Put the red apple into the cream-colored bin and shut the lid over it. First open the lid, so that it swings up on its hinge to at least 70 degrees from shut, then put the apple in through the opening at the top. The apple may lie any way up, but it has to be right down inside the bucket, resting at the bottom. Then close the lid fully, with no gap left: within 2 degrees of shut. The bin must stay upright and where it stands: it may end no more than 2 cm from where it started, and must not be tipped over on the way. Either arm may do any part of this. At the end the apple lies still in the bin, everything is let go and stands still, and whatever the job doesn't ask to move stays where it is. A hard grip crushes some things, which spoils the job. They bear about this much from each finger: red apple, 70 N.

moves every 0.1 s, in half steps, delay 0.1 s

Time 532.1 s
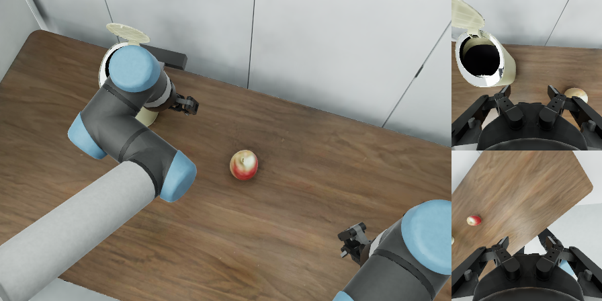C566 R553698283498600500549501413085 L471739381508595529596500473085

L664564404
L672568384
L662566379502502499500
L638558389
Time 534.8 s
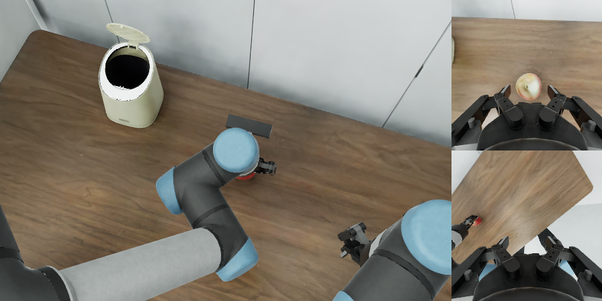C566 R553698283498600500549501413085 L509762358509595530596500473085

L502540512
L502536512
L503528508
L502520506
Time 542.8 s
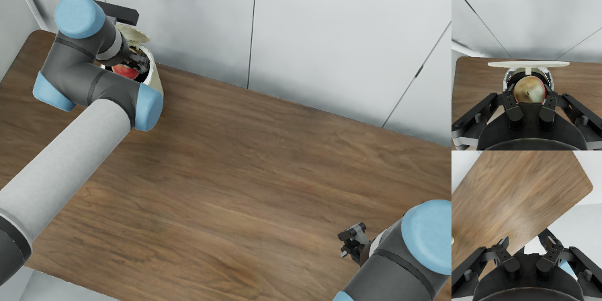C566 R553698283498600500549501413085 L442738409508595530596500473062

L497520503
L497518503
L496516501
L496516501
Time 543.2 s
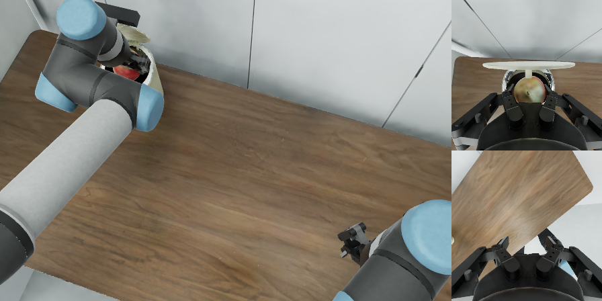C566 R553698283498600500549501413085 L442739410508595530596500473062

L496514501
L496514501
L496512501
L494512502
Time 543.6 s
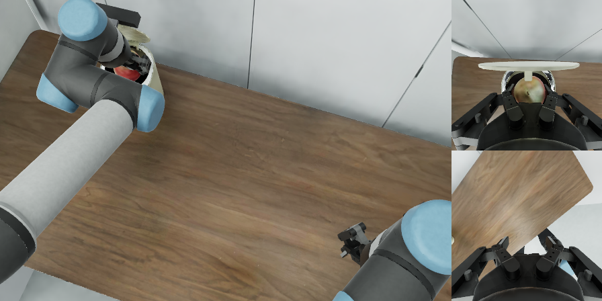C566 R553698283498600500549501413085 L442741410508595530596500473062

L494512502
L494512502
L496514501
L496508499500500500514
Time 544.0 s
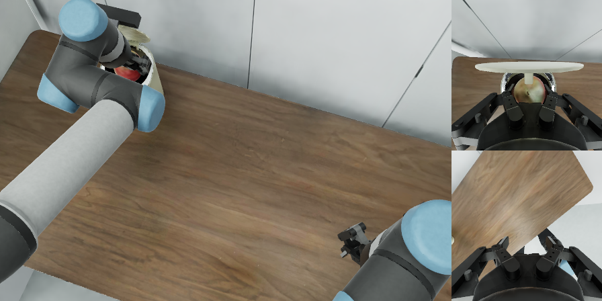C566 R553698283498600500549501413085 L442741411508595530596500473062

L495504498500500500506
L495502498500500500506
L495502498500500500506
L495502498500500500506
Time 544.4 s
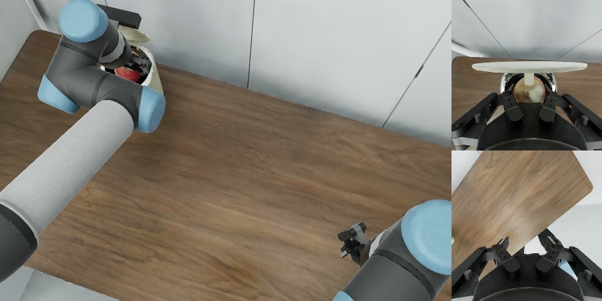C566 R553698283498600500549501413085 L442742411508595530596500473066

L495502498
L496500499
L496500499
hold
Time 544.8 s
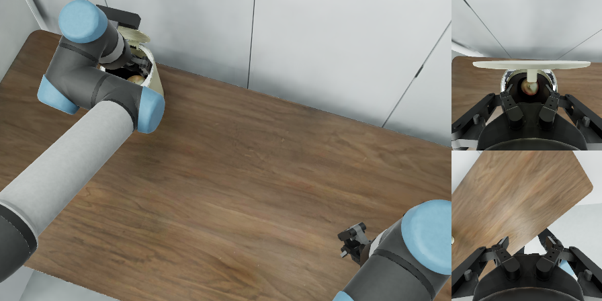C566 R553698283498600500549501413085 L442742410508595530596500473068

hold
hold
hold
hold
L501488496500500500460
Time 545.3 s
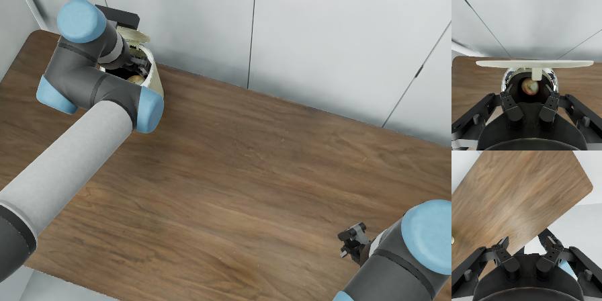C566 R553698283498600500549501413085 L442742410508595530596500473068

L499478492500500500460
L499466490500500500460
L498460488
L498454488500500500460
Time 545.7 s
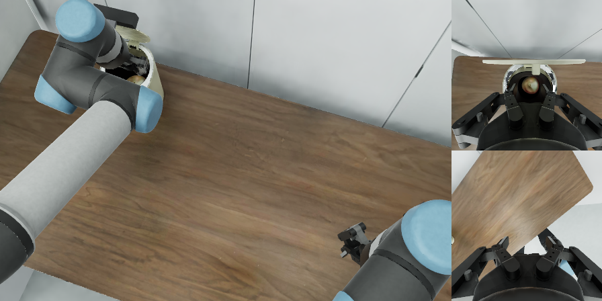C566 R553698283498600500549501413085 L441740410508595530596500473049

L497452486500500500460
L499450485500500500472
L501458489500500500472
L502456493500500500481
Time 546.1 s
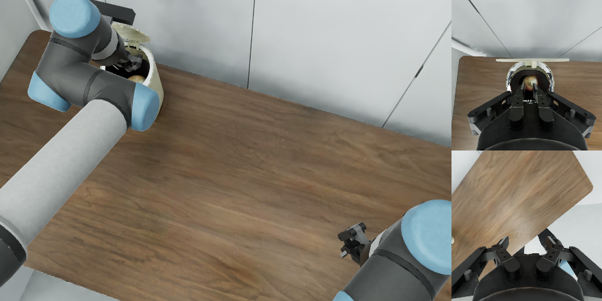C566 R553698283498600500549501413085 L440735408508595530596500473012

L502454495500500500494
L504452499
L504450499
L504448501
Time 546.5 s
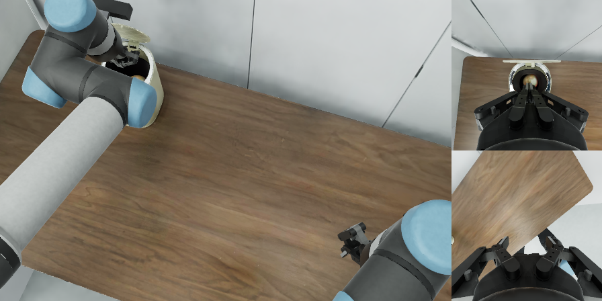C566 R553698283498600500549501413085 L440730407508595529596500473001

L504448501
L504446501
L504446501
L504446501
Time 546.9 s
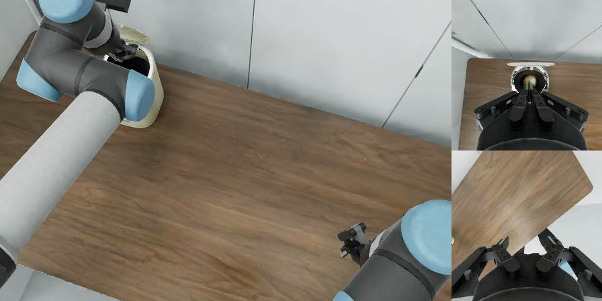C566 R553698283498600500549501413085 L440724407508595529596500473001

L505448502
L506448504
L506448504
L506446506
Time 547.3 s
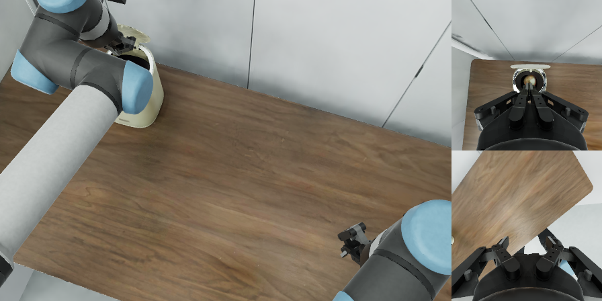C566 R553698283498600500549501413085 L440718407508595529596500473001

L506446506
L508448510
L508450516
L509452520
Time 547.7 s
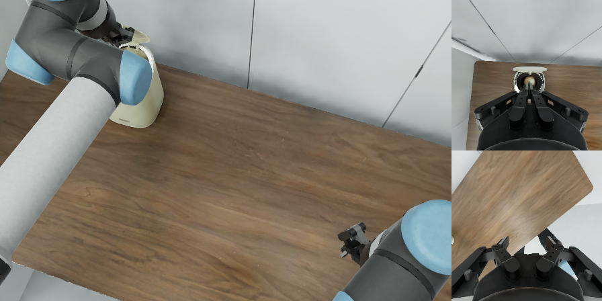C566 R553698283498600500549501413085 L440712408508595529596500473001

L510456524
L512464530
L512472536
L514480542
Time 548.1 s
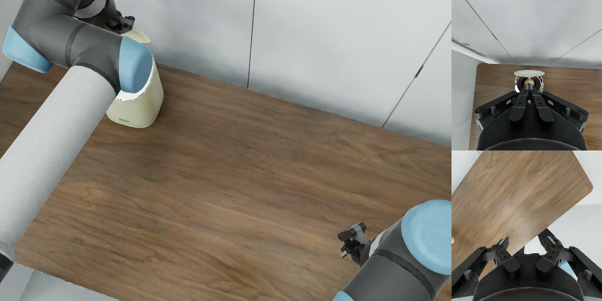C566 R553698283498600500549501413085 L442707411508595530596500473001

L514484546
L513488544
L513498544
L513506544
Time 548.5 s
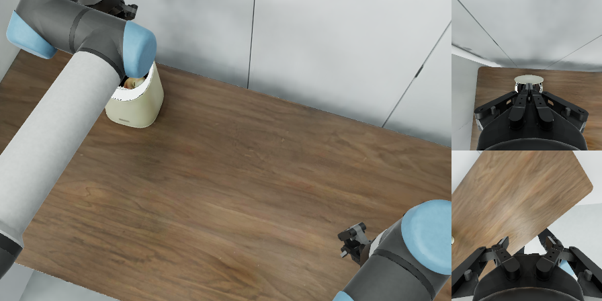C566 R553698283498600500549501413085 L443704416508595530596500473001

L513516544
L510516537
L506526523
L503532509
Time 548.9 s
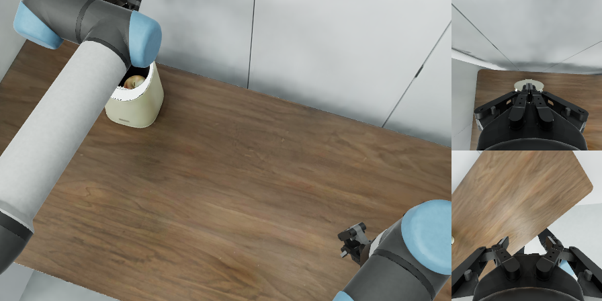C566 R553698283498600500549501413085 L444705420508595530596500473001

L501534502
L498532488
L494530477
L491524467
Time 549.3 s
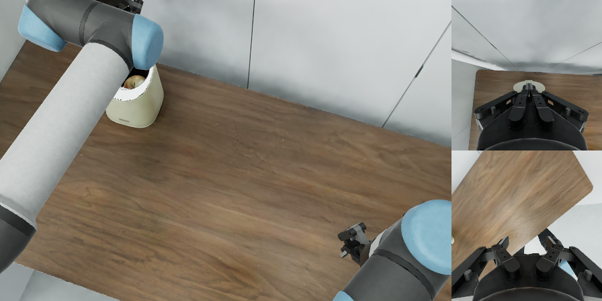C566 R553698283498600500549501413085 L444709421508595530596500473001

L491520461
L490522459
L492524458
L492526458
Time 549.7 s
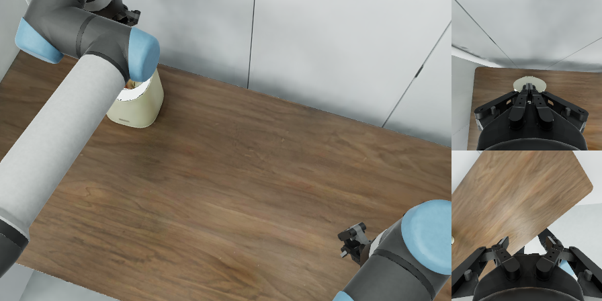C566 R553698283498600500549501413085 L443711416508595529596500473001

L492526458
L493528462
L494532464
L495534466
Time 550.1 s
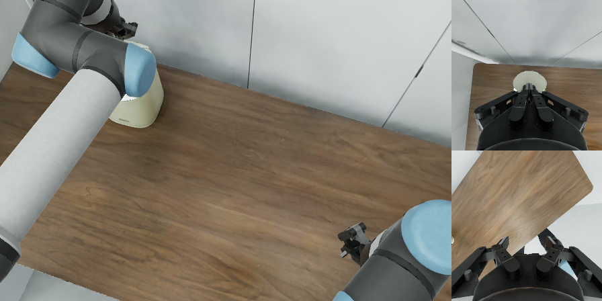C566 R553698283498600500549501413085 L441715411508595529596500473001

L495536466
L495538468
L497540472
L497540473
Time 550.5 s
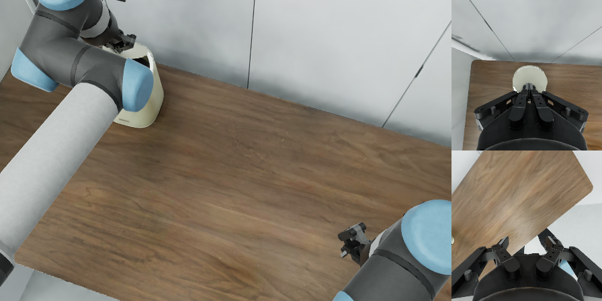C566 R553698283498600500549501413085 L440719407508595529596500473001

L498542475
L499544477
L498546482
L499546484
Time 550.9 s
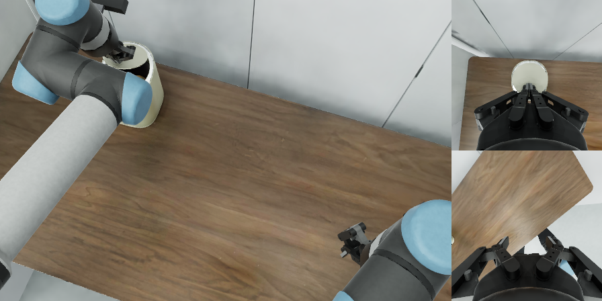C566 R553698283498600500549501413085 L439724404508595529596500473001

L499548485
L501548489
L502550493
L502550495
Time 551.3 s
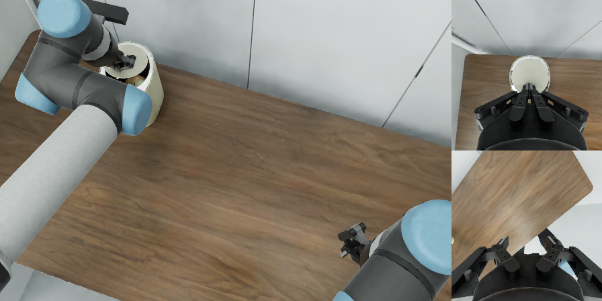C566 R553698283498600500549501413085 L439729403508595530596500473001

L503548497
L504548501
L505548502
L505544502
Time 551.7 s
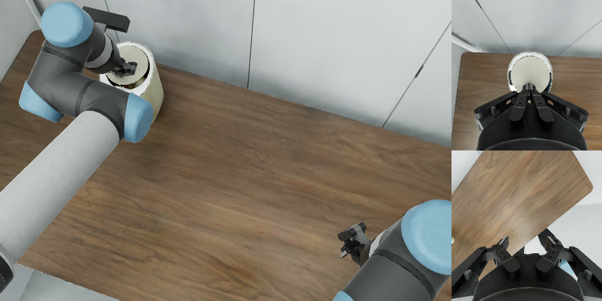C566 R553698283498600500549501413085 L439734402509595530596500473001

L505538502
L504532501
L504526501
L504522501
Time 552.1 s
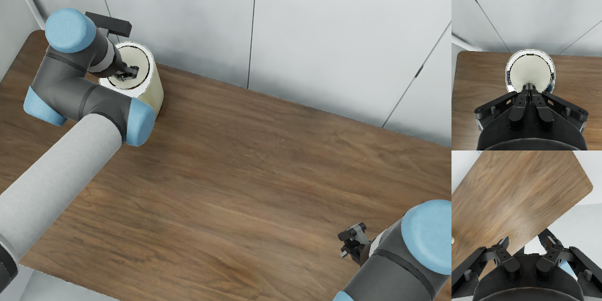C566 R553698283498600500549501413085 L439738403509595530596500473001

L504518501
L504514499
L504512499
L504510499
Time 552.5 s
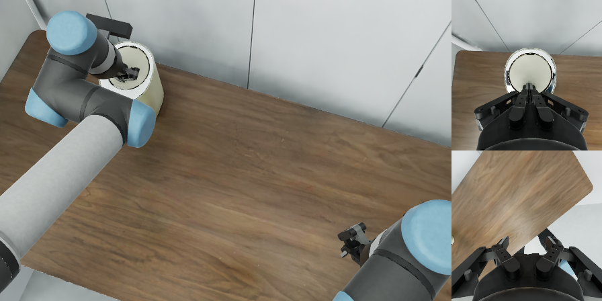C566 R553698283498600500549501413085 L439739403509595530596500473001

L504510499
L504510499
L504510499
L504498499498500501540
L504486499498500501540
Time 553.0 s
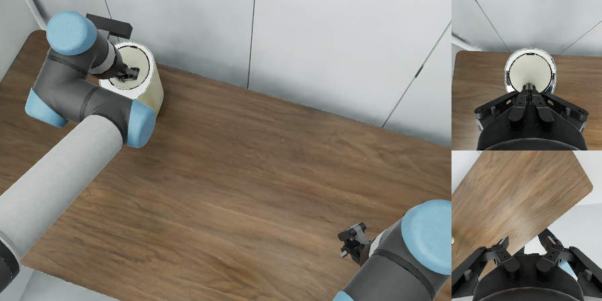C566 R553698283498600500549501413085 L439740403509595530596500473001

L504474499498500501540
L504468499498500501540
L503462497500500500540
L503458497500500500540
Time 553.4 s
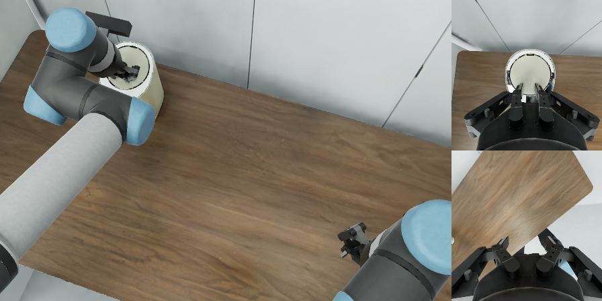C566 R553698283498600500549501413085 L439737403508595530596500473034

L502454495500500500540
L502450495500500500540
L504448492500500500536
L504448492500500500522
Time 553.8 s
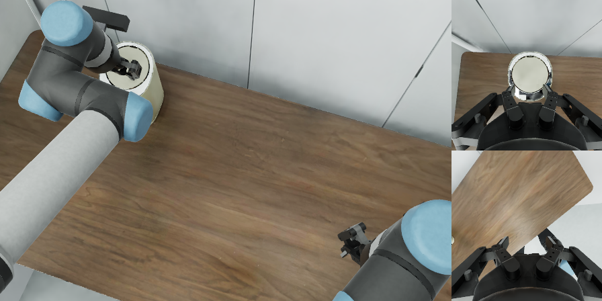C566 R553698283498600500549501413085 L439732402508595529596500473070

L504448492500500500508
L502448493
L502460495
L503472497
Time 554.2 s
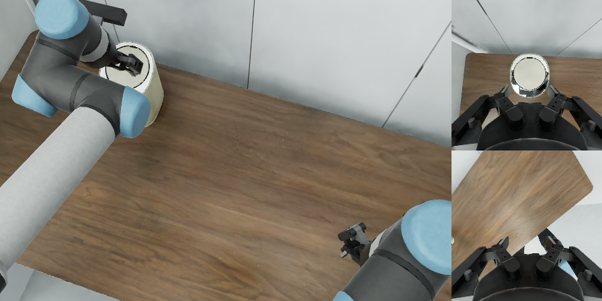C566 R553698283498600500549501413085 L438727401508595529596500473085

L504482499
L504490501
L504494501
L504498501
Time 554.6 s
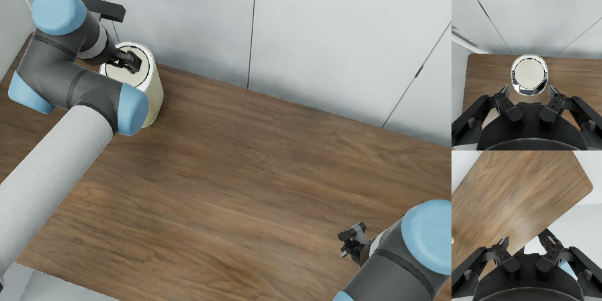C566 R553698283498600500549501413085 L439724401508595529596500473085

hold
hold
hold
hold
